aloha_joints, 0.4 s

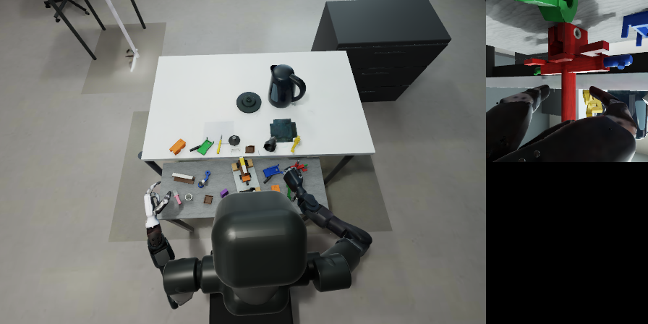R joints -17 -42 48 -6 -115 12 12, 462 -240 -2, 81 -43 -39, 47 88 0, 45, tips 0 94 169, -4 159 182, -10 98 117, -31 99 119, -48 100 120. L joints 11 18 29 -18 -10 -6 -10, 331 376 161, 71 -70 1, 64 65 42, 51, tips -8 103 160, -6 176 167, 8 110 110, 33 113 109, 41 114 111. Camera 40 24 1092, 40 1 -92, -2 -100 -2
[0.195, 0.309, 0.500, -0.306, -0.181, -0.111, -0.166, 0.57, -0.008, 0.103, 0.160, -0.006, 0.176, 0.167, 0.008, 0.110, 0.110, 0.033, 0.113, 0.109, 0.041, 0.114, 0.111, -0.296, -0.734, 0.845, -0.108, -2.015, 0.212, 0.208, 0.50, 0.000, 0.094, 0.169, -0.004, 0.159, 0.182, -0.010, 0.098, 0.117, -0.031, 0.099, 0.119, -0.048, 0.100, 0.120]

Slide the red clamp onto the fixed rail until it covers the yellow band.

[0.195, 0.309, 0.500, -0.306, -0.181, -0.111, -0.166, 0.55, -0.008, 0.103, 0.160, -0.006, 0.176, 0.167, 0.008, 0.110, 0.110, 0.033, 0.113, 0.109, 0.041, 0.114, 0.111, -0.303, -0.694, 0.758, -0.028, -2.017, 0.166, 0.124, 0.47, 0.000, 0.094, 0.169, -0.004, 0.160, 0.182, -0.010, 0.098, 0.117, -0.031, 0.099, 0.119, -0.048, 0.100, 0.120]
